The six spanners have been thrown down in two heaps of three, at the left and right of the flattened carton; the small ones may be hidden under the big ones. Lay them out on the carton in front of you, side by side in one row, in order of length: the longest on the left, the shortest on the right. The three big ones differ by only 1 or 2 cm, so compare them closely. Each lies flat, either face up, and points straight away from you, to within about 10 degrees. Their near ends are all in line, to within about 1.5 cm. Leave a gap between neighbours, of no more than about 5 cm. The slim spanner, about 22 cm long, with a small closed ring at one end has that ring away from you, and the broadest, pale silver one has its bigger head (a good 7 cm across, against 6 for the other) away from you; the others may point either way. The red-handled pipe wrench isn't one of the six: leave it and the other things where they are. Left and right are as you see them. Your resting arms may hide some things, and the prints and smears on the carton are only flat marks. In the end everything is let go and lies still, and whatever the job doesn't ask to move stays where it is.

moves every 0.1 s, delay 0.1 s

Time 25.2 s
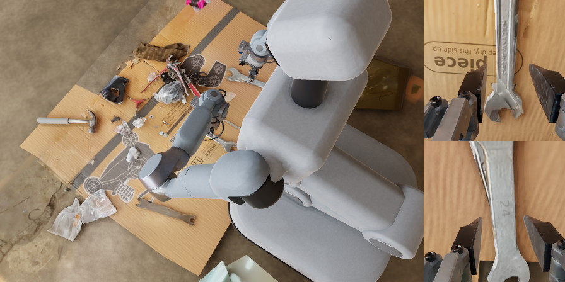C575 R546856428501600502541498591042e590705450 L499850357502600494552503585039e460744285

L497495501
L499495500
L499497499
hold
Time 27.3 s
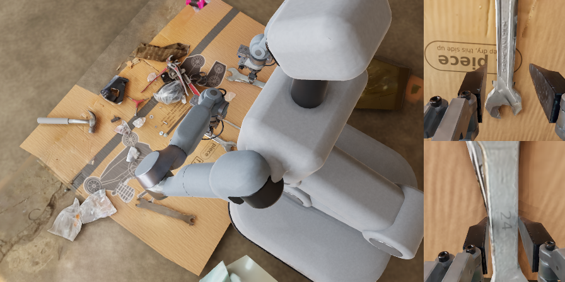C575 R546864428501600502538498592029e586710449 L498847358502600495552503585039e458742286

R501501500500500500472
R501501500500500500472
R501495500
R501490500
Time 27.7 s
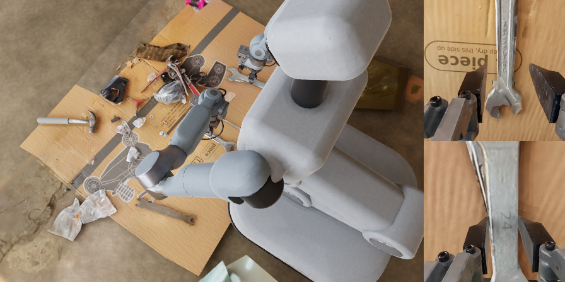C575 R546864428501600502539498592029e586709449 L498847358502600495552503585039e458742286

R500481500
R499474499
R498472499
R497473498
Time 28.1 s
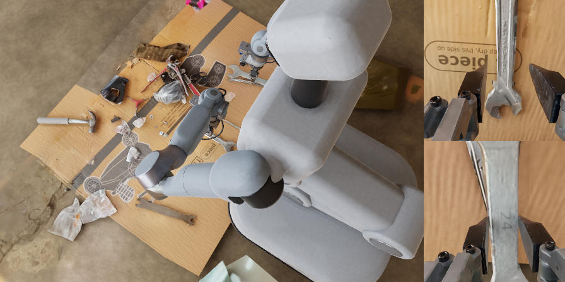C575 R547856429501600502539497592029e590705450 L498847358502600495552503585039e458742286

R496480499
R496487499
R497493499
R498497499
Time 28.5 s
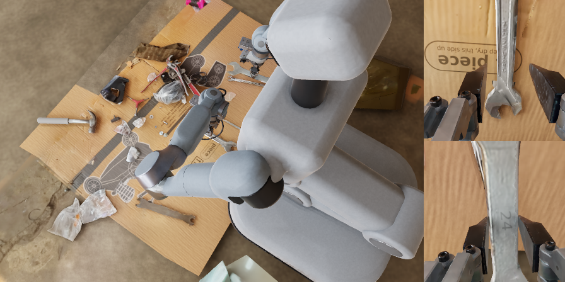C575 R547850429501600502539498592029e594701450 L498847358502600495552503585039e458742286

R498498500
R498498500
R498499500
R498499500
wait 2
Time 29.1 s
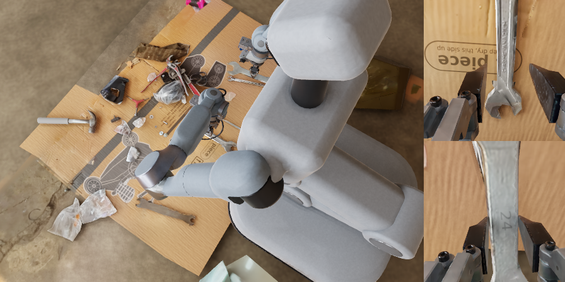C575 R546849428501600502539498592029e594700450 L498847358502600495552503585039e458742285

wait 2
R499500499 L499500499500500500511
R498499497 L498500497500499500511
R493499489 L493500490500499500507
R488499482 L490500484500498500500e490491488
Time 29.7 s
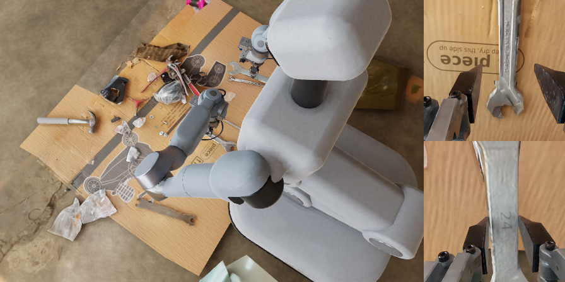C575 R546849428501600503539497592029e594701450 L498847356502600495552504585048e457741284

R482499474499501500490 L485500476e488488481
R480499470 L482500472500498501500
R477499468498500501490 L481500468
R478499467 L483499469500498501500
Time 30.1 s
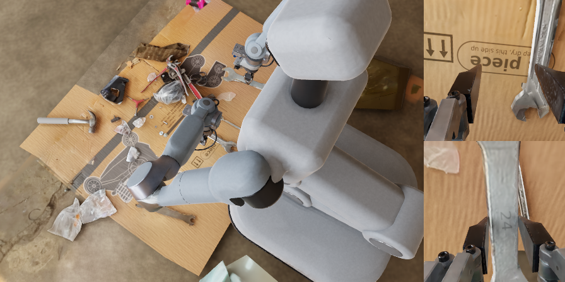C575 R539849418501600502540498592029e588705450 L491847346502600495549504587049e454737275

R479500469499501501490 L483499470500498501500
R479500467 L483499470500497500500
R479500468499501500490 L482500470
R479500468 L482500470500498501500
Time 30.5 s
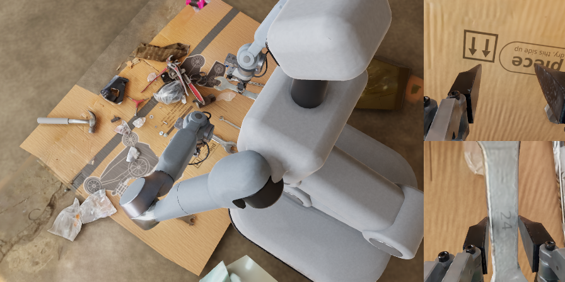C575 R531849406501600501542499591029e580710449 L484847334501600495546504589049e451732263

R478500468499501501490e485521492 L483500469500497501500
R479500468e487522491 L483499469e503489466
R480500467 L482500469500498500500e505489466
R479500468499501500490 L484500470501497500500
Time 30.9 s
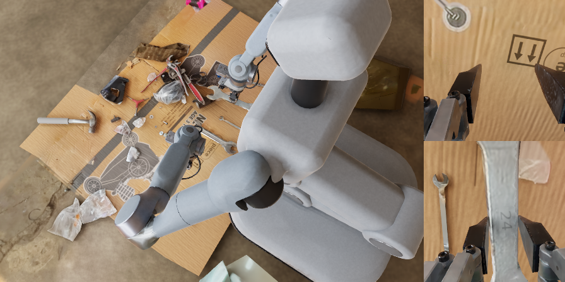C575 R523848394500600500543500590029e573718446 L476847321500600495543505590049e451727250

R478501469 L483500470501497501500
R478501471499502501490 L483499469
R479501470e484521486 L484500469500498500500
R480501471e484522484 L483500469499497500500
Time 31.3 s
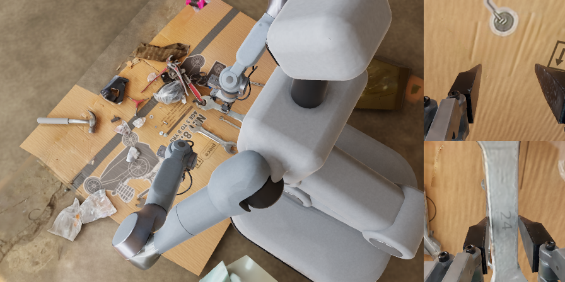C575 R514848381500600499544501590029e563725441 L469847308499600496540504592049e453721238

R479501469499502500490 L482500469500497500500
R478501470 L481500469500497501500e510487475
R479501471 L480501467499497501500e511488476
R479501471500501500490 L482501470
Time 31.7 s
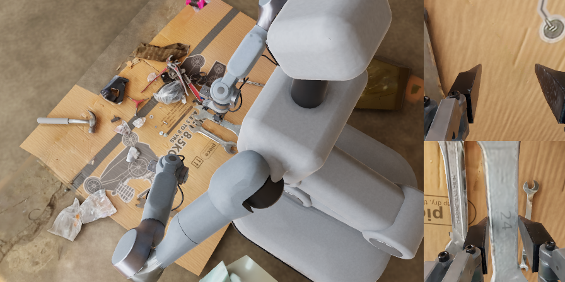C575 R506848369500600498546502589029e556732435 L461847295499600496537505593049e456715229

R479501470499502500490e484519479 L480501468500497501500
R478501471e485519478 L480502468500497501500
R479502470 L481505468500497500500
R479501469499502500490 L481509468500497501500
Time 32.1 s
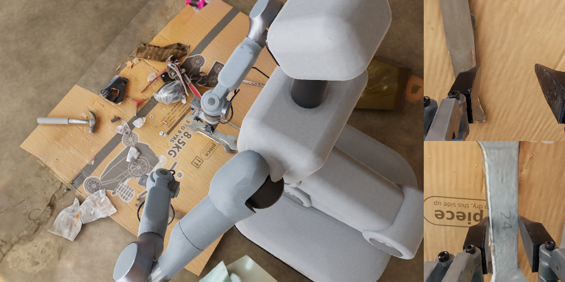C575 R497848357500600497547502588029e548739426 L454848284499600496533504594049e459709222

R479501470 L485512472
R479501471 L490514477499498500500
R479501471500502500490 L494511486
R479501471 L497509492e503506499
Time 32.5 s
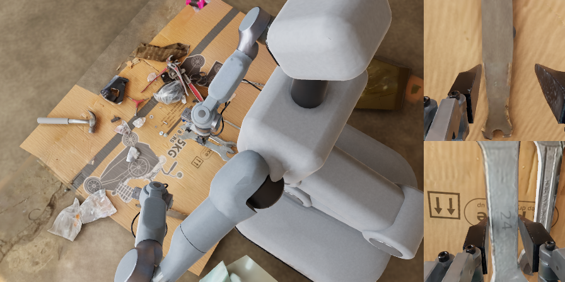C575 R489848344500600497549503587029e540743417 L448852274498600496531504595049e460707219

R479502471499502500490 L500505498e503505499
R479503471e487511472 L500502500
R483511476e491511472
R486517479
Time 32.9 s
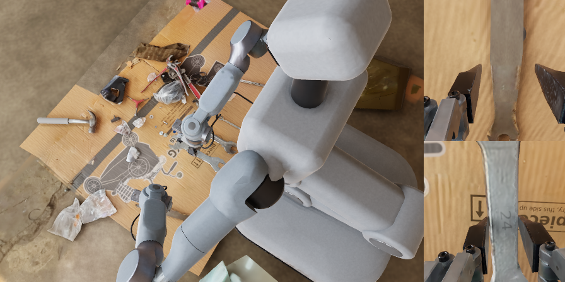C575 R481849332499600496550504586029e533747406 L448853273498600496530504595049e461709219

R493524489
R496527496500501500490
R501524500
R502518501
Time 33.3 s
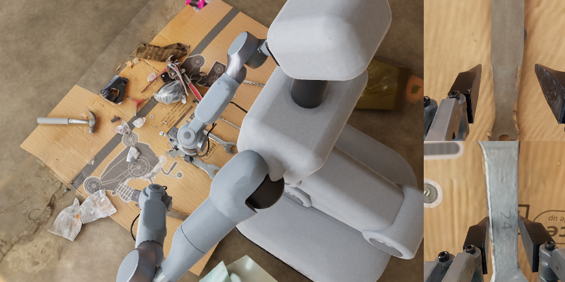C575 R477858328499600495551505586029e531750398 L448853273498600496530504595049e461709219

R501511499e506508492
R501508499e507508493
R501505497
R500503498
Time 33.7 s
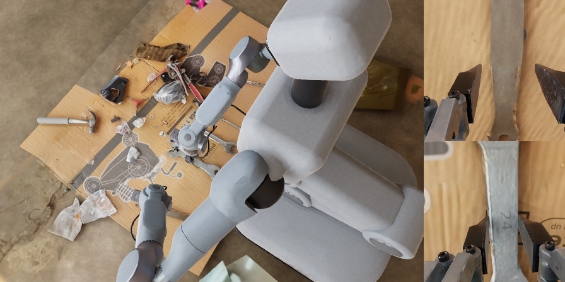C575 R478862328499600495551504586029e533752396 L448853273498600496530504595049e461709219

R499501498500500500516
R499501498500500500516
R499500498500500500514
R500502500500500500505
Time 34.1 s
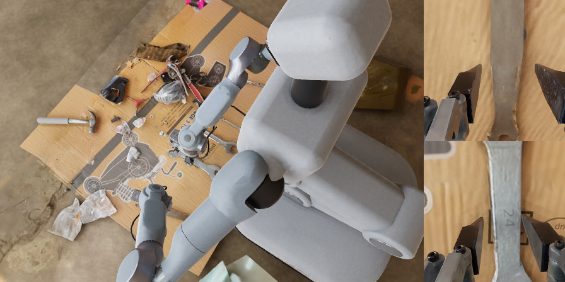C575 R478862328499600495551504586041e533753395 L448853273498600496530504595049e461709219

R501497500e505503499
R501493500e506503501
R501483498
R500477498
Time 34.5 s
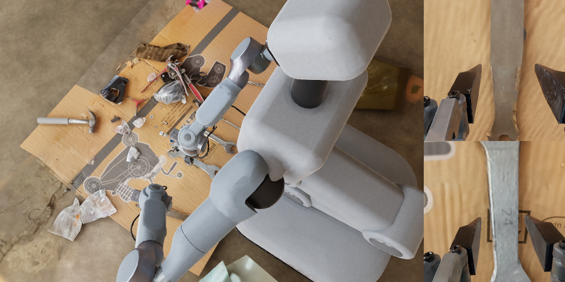C575 R478860328500600496551504586043e534753396 L448853273498600496530504595049e461709219

R498477498
R499487498
R500490499
R501489500
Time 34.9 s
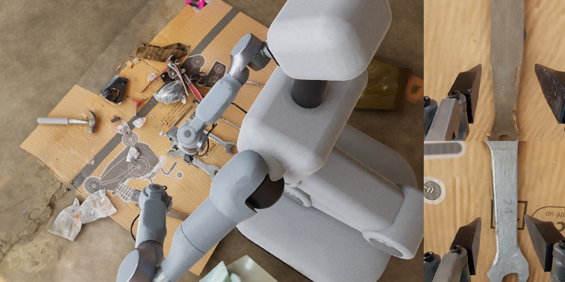C575 R478853328499600495551504586043e534752398 L448853273498600496530504595049e461709219

R499488500
R499490499
R500492499
R500492500
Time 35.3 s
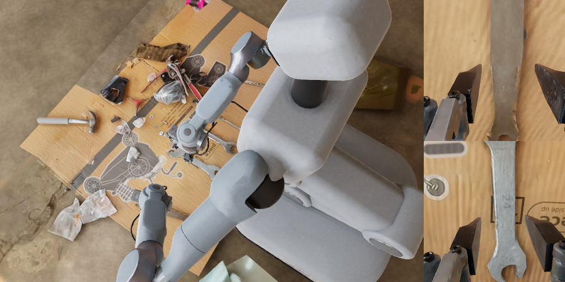C575 R478849328499600495551504586043e534751399 L448853273498600496530504595049e461709219

R500493500e494493506
R499494500e493492506
R499495501
R501497500
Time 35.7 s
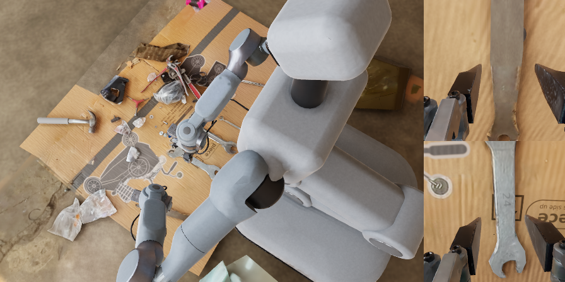C575 R477847328499600495551505586043e532749401 L448853273498600496530504595049e461709219

R502499500
hold
hold
L501503500
L501506499
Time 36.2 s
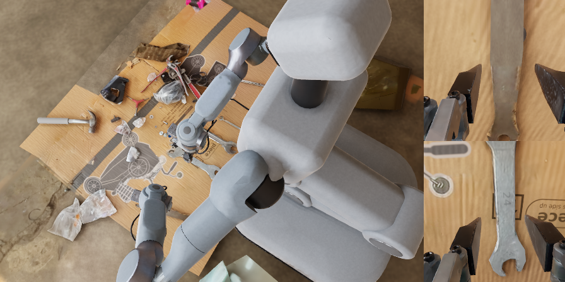C575 R477846328499600495551505586043e532749401 L448854273498600496530504595049e461709219

L501506499
L500506498
L501507498
L501506497
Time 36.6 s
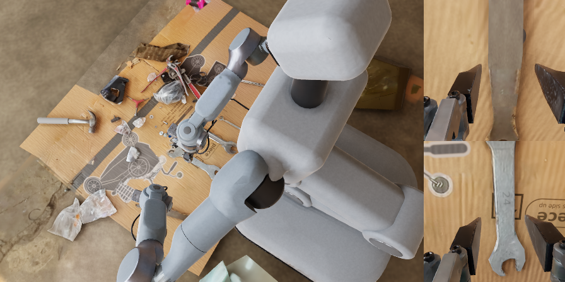C575 R478846328499600495551505586043e532749401 L448856273498600496531504595049e461710220

L501506497
L500507498
L501506499
L501506498
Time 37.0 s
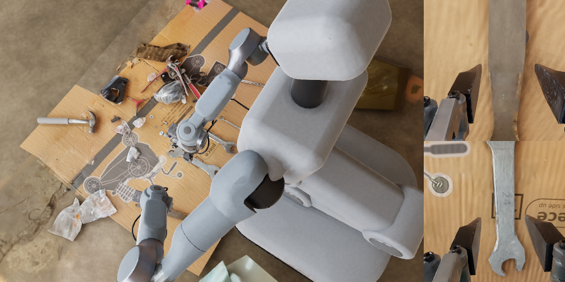C575 R478846328499600495551505586043e532749401 L448858273498600496531504595049e461712221

L501507498
L500506498
L500504498
L500503499
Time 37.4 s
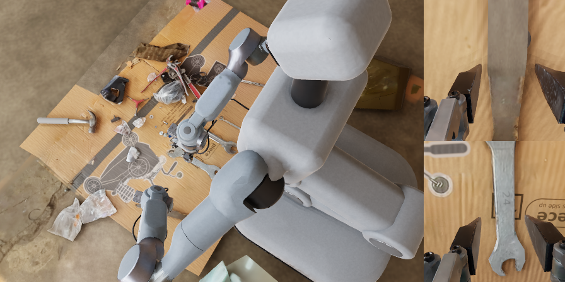C575 R478846328499600495551505586043e532749401 L448860273498600496530504595049e460713222

L501503499
L501503499
L501503498
L501504498
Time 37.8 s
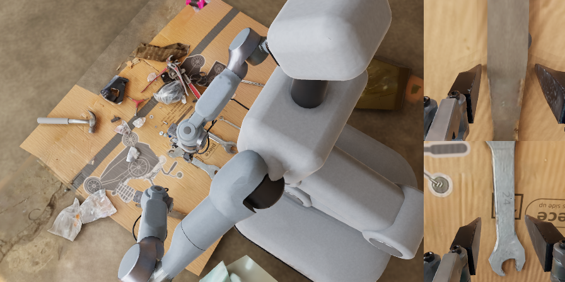C575 R478846328499600495551505586043e532749401 L448861273498600496530504595049e460714222

L500500500
hold
L500499500
hold
L500500500500500500488
L500501500500500500488
L500501500500500500460
L501501502501500500460
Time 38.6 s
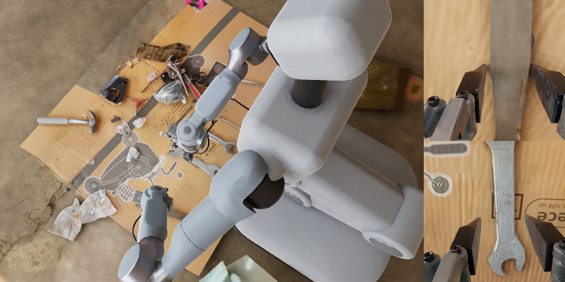C575 R478846328499600495551505586043e532749401 L447861272498600496530505595038e460713222

L502500501501500500466
L501499500500500500466
L501494500500500500466
L501489500
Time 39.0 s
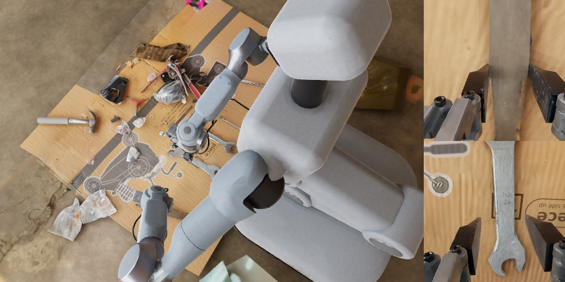C575 R478846328499600495551505586043e532749401 L448861273498600496531504595035e460713222

L500479500
L499472501
L498471503
L499473504
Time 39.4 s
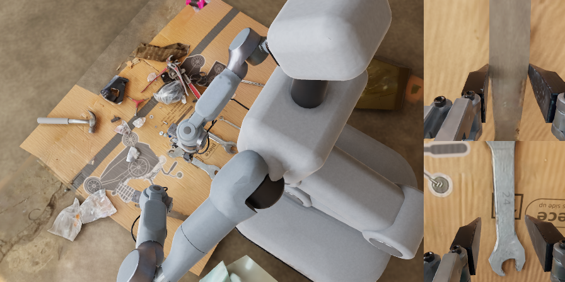C575 R478846328499600495551505586043e532749401 L448853272498600496530505595035e461708218

L500484503
L499494503
hold
hold
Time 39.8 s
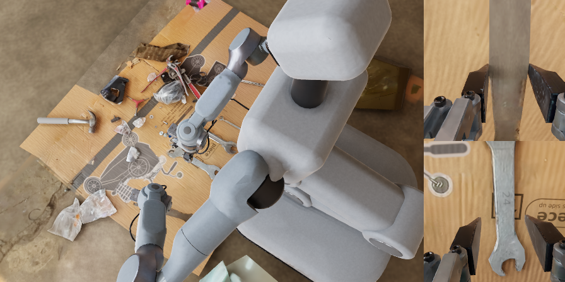C575 R478846328499600495551505586043e532749401 L448847273498600496531504595035e462705216

hold
R501500501500500500483 L500499502
R501500502500500500483 L502499503
R505500508501499500488 L506500511500501500490
R509500514 L510500519
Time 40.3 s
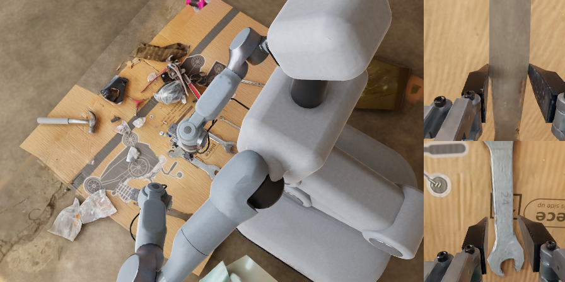C575 R478846329499600495551504586028e533749403 L449847273498600496531505595035e462705217

R514500521501498500500 L515500528501503500490
R517500524500497500500e511491525 L517499531501503500490
R518499526500497501500e513490527 L518499533501503500490
R518499527501497501500 L518499533501503500490
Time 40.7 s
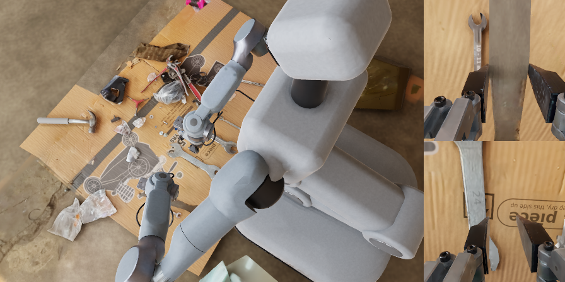C575 R484847338500600496549503587027e537747410 L454847283498600496534505594035e460710221

R518499526501496500500 L518499534500503500490
R518499525500496500500 L519500534500503500490e499522515
R518499526500497500500 L518499534501503500490e501522515
R519499527501497500500 L520500532501503500490
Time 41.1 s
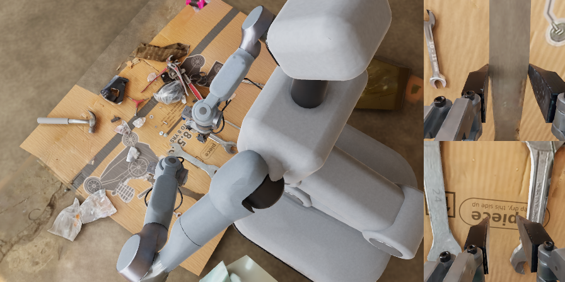C575 R492846349500600497545502589027e544743420 L461847297497600496538505592035e458718228

R518499526501497500500 L519500532501503500490
R518499526501497500500 L520500532501503500490
R518499526 L519500531500503500490
R518499526500497500500 L519500532500503499490
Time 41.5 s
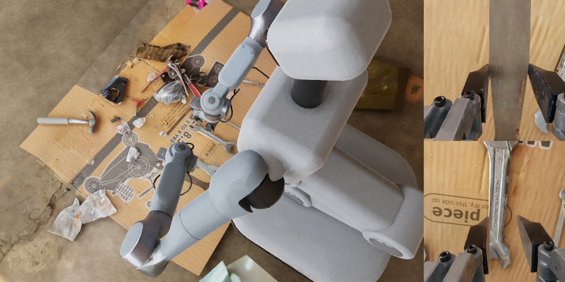C575 R499846361500600499542501591027e552738428 L469847310497600496542505591035e458726236

R518500526500496500500 L518500532500503500490e504522522
R518500527501497500500 L516500531500503501490e506522522
R519499527501497500500 L520501531501503499490
R519499526e527490512 L518501530500503500490
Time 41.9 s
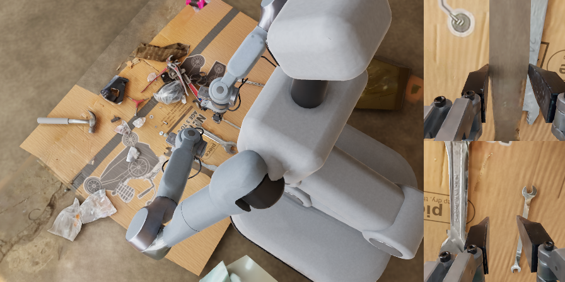C575 R507846372500600500538500593027e560733435 L477847323497600497547504588035e458734246

R519500527501497500500e527490511 L517501530
R519500525 L518501532500502500490
R518499525500498500500 L516505528500503500490
R519499527501497500500 L514510526
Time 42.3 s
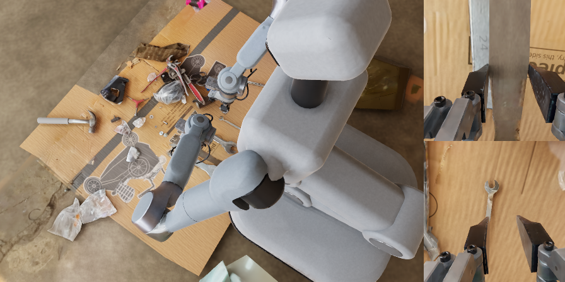C575 R514846383500600501534499594027e570728440 L484847336497600497550504587035e460741257

R519500528501497500500 L510519517500502500490
R519500526500497499500 L506526509
R519500528501497499500 L502528500
R517499528 L501526498
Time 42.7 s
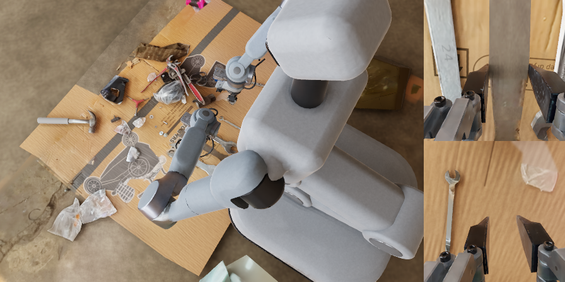C575 R523846396500600502530498595027e579720445 L488856344497600498552503585035e463746265

R519500527501497500500 L500520497
R519500527501497500500 L501515497
R520500526500497499500 L501509498
R519499528501497500500 L501507498
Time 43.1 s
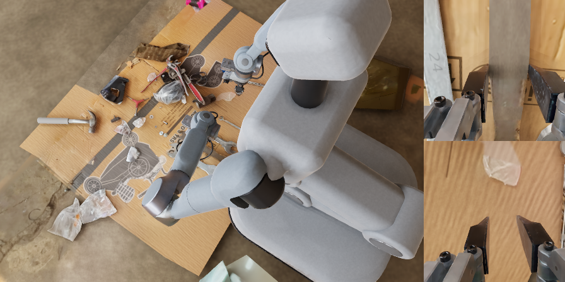C575 R529846406500600503526497596027e586714447 L487861343497600497552504586035e464748267

R519502530e511481505 L501505498
R520504529501498499500e509482504 L502503499
R519509531501497499500 L502502499500500500516
R519515530501498499500 L502501499500500500516
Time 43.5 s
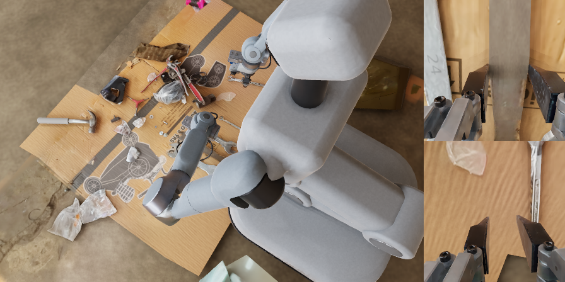C575 R536847417500600503522497597027e591708449 L487863343497600497552504586035e465748268

R518521526502498499500 L502501499499500500513
R516524521 L501501499499500500505
R511521512 L501497499
R506517507e488505501 L500493498
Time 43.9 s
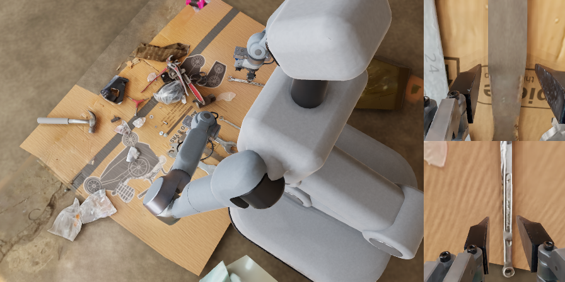C575 R542855426500600505520495598027e592708448 L488863343497600497552504585049e465748268

R502510503e488502502 L500482500
R501504503 L499476502
R500502502 L498476504
L499487503
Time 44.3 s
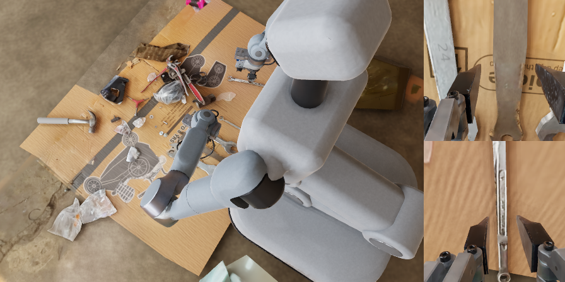C575 R543858427500600505520495598027e589709449 L488856342497600496552505585050e463747266

L499489502
L499488501
Re492497502 L498487502
Re491496502 L498490502e491492501
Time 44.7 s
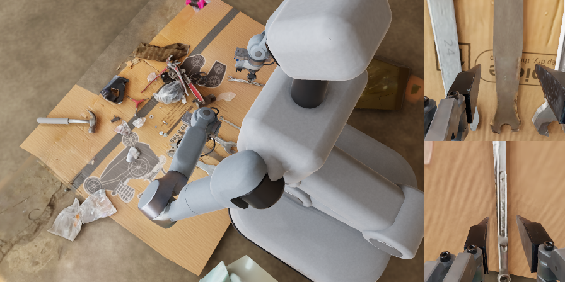C575 R543859427500600505520495598027e589709449 L488852342497600496552505585050e462745265

L498491501e491491503
L498492501
L499493500
L500494500
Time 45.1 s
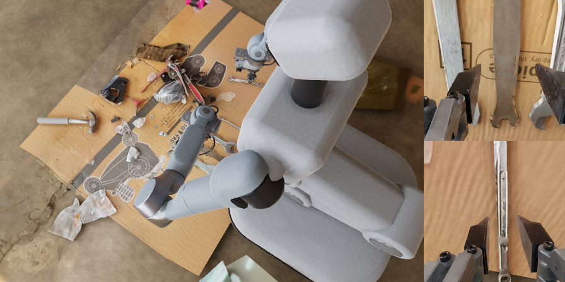C575 R543859427500600505520495598027e587708449 L488848343497600497552504585050e459743266

L499494500
L499496500e494494502
Re494497502 L498498500e494494503
Re494497501 L498499500
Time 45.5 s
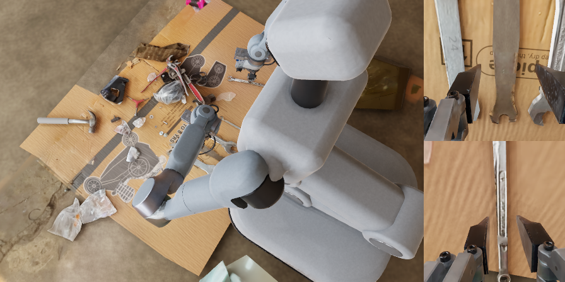C575 R543859427500600505520495598027e587708449 L488847343497600497552504586050e458742266

hold
hold
hold
R500503501
R500506501
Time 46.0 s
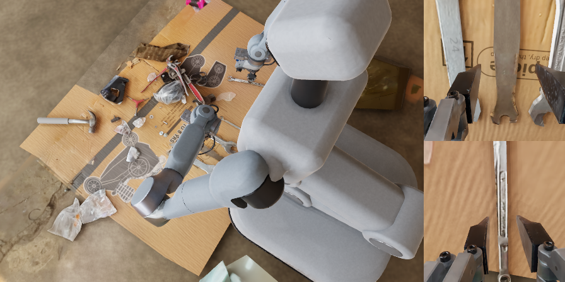C575 R543859427500600505520495598027e586708449 L488847343497600497552505586050e458741267

R501504501
R502505500
R501507500
R501505500
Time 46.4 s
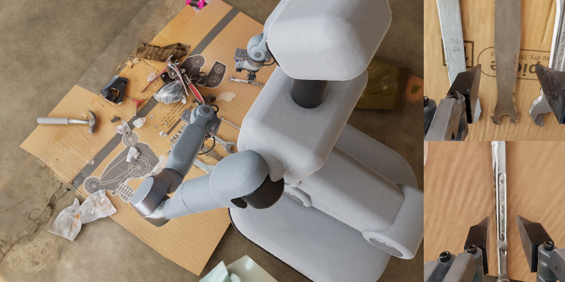C575 R543861427500600505520495598027e584709449 L488847343497600497552505586050e458741267

R501505500500500499500
R501507500e490502500
R501505499e491501501
R501504501
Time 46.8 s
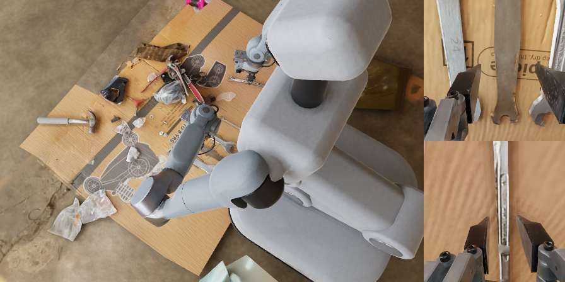C575 R543863427501600505520495598027e582710449 L488847343497600497552505586050e458741267

R500506501
R501506500
R502504499
R501503499
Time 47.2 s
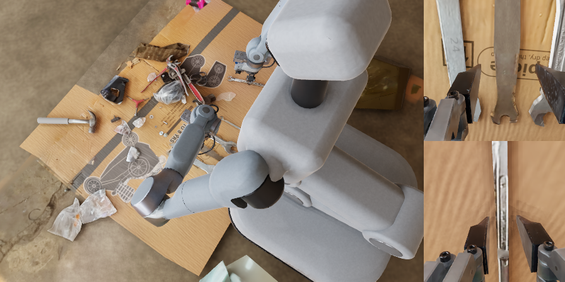C575 R543865427501600505520495598027e581711449 L488847343497600497552505586050e458741267

R501503499
R501503500
R501503500
R500500500
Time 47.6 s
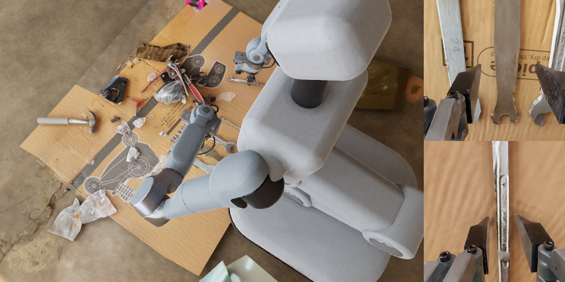C575 R543866427501600505520495598027e580711449 L488847343497600497552505586050e458741267

hold
R500499500
hold
R500501500500500500488
R501502499500500500488
R501502499500500500476
R501501499500500500482
